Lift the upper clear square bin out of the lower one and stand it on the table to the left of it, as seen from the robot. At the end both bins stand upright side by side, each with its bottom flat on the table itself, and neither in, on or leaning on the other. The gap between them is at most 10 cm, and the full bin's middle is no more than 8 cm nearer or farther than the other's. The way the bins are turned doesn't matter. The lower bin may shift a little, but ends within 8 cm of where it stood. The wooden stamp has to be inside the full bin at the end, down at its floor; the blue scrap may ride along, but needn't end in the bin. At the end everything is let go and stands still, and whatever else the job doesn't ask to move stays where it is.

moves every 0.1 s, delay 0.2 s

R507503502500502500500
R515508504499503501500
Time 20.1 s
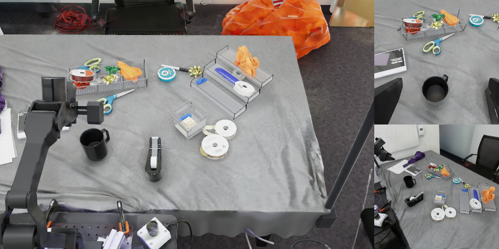C552 R420712434503565576600500496086

R530515509499507502500
R541520512499511502500
R552526515498516503488
R556527516497518503488
R559530517497520504489
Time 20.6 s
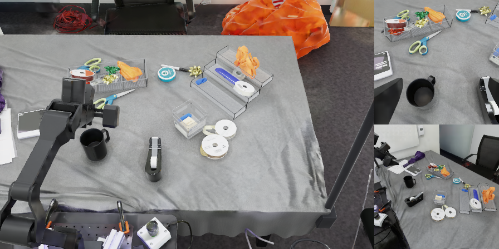C552 R436720438512567573598503482077

R559529517497521504494
R558528517497522504489
R557529517497522504494
R556531517498521504488
R556531517498521504494
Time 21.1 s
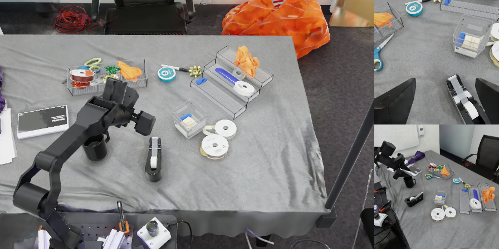C552 R465735447532573561585506447053

R554530518498519504489
R552530518498516503500
R543527515498511502500
R535522513499508501500
R523515509500504501500
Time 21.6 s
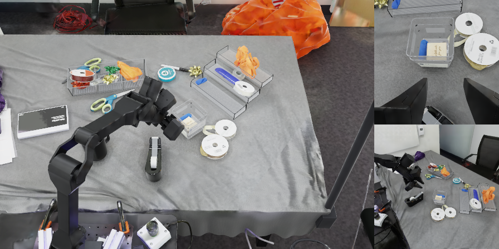C552 R492752456545577545565507424040

R515509507
R507504503
R502501501
hold
hold
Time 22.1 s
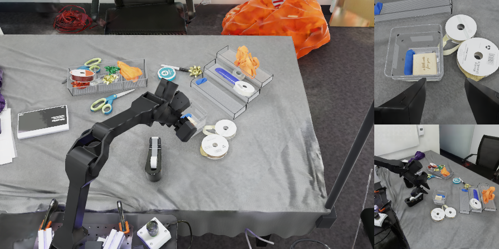C552 R497756458545578544563508422038

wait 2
R504503504
R509508508
R517514515501500498500
R522520519501500497500
R522521519501500498492
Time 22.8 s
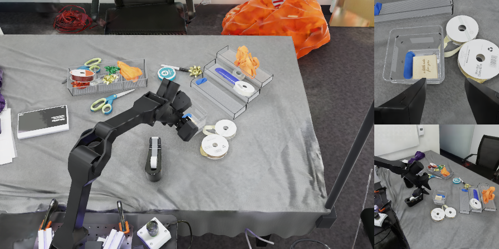C552 R500759461546577544563508422038

R519521518501499499492
R514517514501499500494
R510515511
R508510507
R505508506
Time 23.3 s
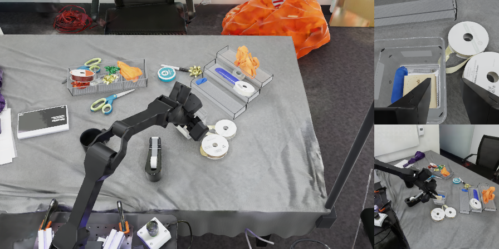C552 R509770469546576546563508423027

R503504503500500500472
R501502501500501500473
R500500500500500500489
hold
hold
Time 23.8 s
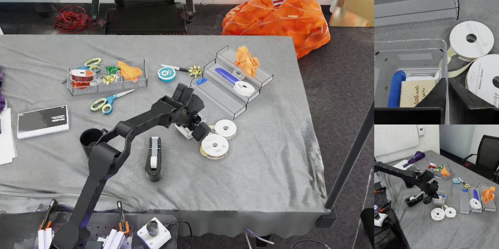C552 R510772470546576546563508423000

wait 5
R500496500
R501492499
R500484500
R500475501
R500469501
R500467501
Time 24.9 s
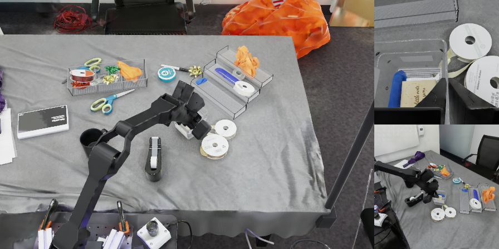C552 R510765470546576546563508423000

R499472501
R499477500
R499484500
R500490500
R500495501
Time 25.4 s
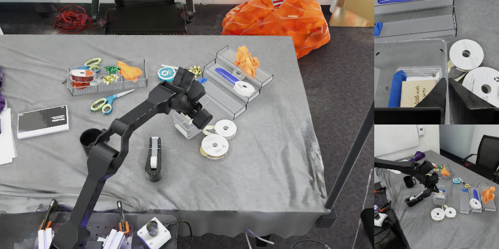C552 R510754470546576546563508423000

R500498501
hold
hold
hold
hold
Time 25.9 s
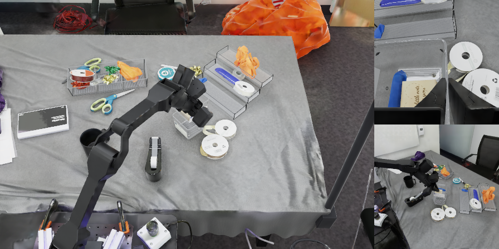C552 R510753471546576546563508423000

hold
R493499501
R487500503
R473500506500497500500
R462500508500495500500
R453500509500493500500
R448500510500492500500
R447500510500492499500
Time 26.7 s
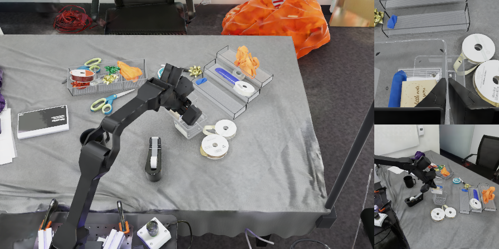C552 R496753473543576548568507427000

R447501511500492499500
R455516508500494500500
R462530507500496500500
R480540503
R492541502
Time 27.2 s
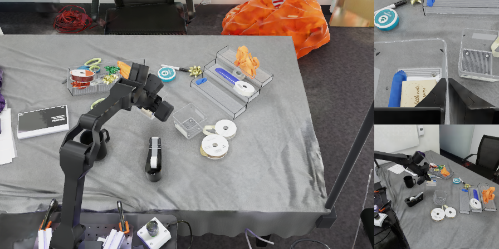C552 R470760477538576553577507436000

R499535500
R501528499
R500519500
R500514500
R500511500
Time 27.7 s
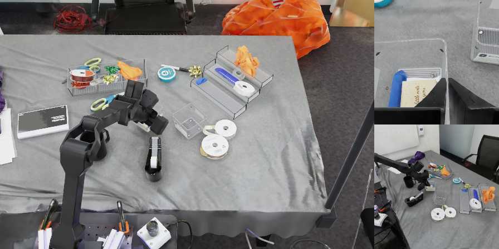C552 R469775477538576553577506436000

R500509500
R500505500
hold
R500502499
hold
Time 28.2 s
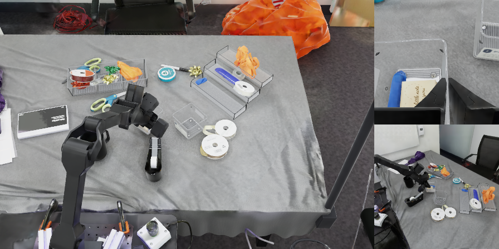C552 R469777477538575554577507436000

R500502499
hold
hold
hold
R500500500500500500517
R500501500500500500517
R500500500500500500514
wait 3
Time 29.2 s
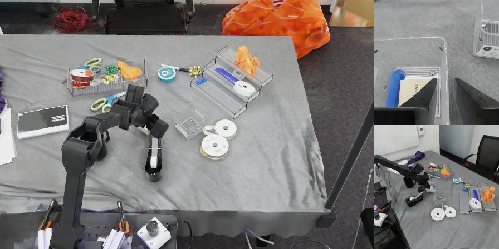C552 R469778477538576553577506436017

hold
R498494496501500500505
R494488491500500500505
R487476482500500500517
R483467474500500500515
R482467473500500500517
R484470476500500500509
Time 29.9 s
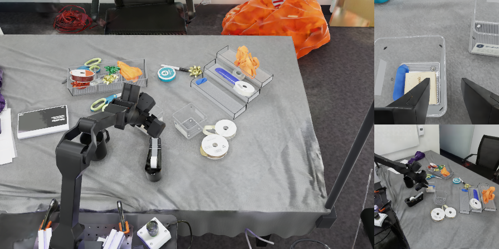C552 R464767469538575554577507436041

R489480483500500500508
R492487488
R496495495
R499498498
hold
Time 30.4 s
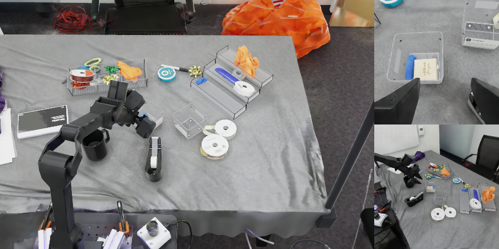C552 R460759463538575554577506436051

hold
hold
hold
hold
hold
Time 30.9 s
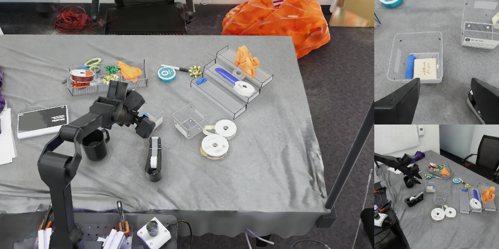C552 R460759463538575554577506436051

hold
hold
hold
hold
hold
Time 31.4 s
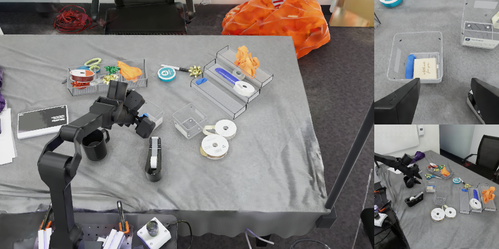C552 R460759463538575554577506436051

hold
